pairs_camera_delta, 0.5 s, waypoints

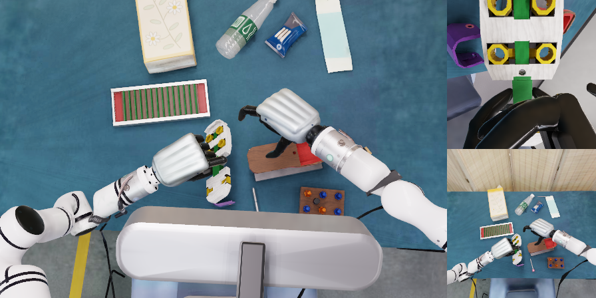R 68 -26 898, -63 50 60, -60 -80 4, 85, tips -30 84 132, -40 152 140, -43 79 92, -54 79 74, -68 84 61. L -13 39 950, 75 41 52, 66 -50 -56, 21, tips 29 97 115, 53 118 134, 49 78 87, 63 78 74, 72 83 55. Camera 1117, 0 -19 -98

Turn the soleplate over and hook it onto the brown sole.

R: position x=+12 y=-9 z=-26 rotation rx=+10.2 ry=+3.6 rz=+17.3 grip=+5 thumb thumb_x=+0 thumb_y=+0 thumb_z=+0 index index_x=+0 index_y=+0 index_z=+0 | L: position x=+1 y=-29 z=-12 rotation rx=-19.6 ry=+7.2 rz=-8.9 grip=-21 thumb thumb_x=+0 thumb_y=-1 thumb_z=+1 index index_x=+0 index_y=+0 index_z=+0 ring ring_x=+0 ring_y=+0 ring_z=+0
